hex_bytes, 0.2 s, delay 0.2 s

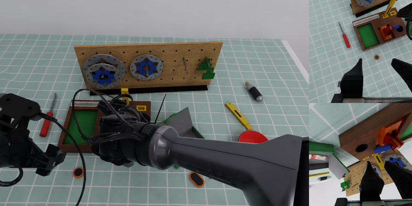R -49 457 327, -1 74 68, -89 -32 34, 43. L -222 426 213, 17 88 45, 93 0 -36, 81. Camera 551, 2 78 63, 100 -3 0

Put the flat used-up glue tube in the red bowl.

80B7917B384D8829C191A8008008008008008002F2
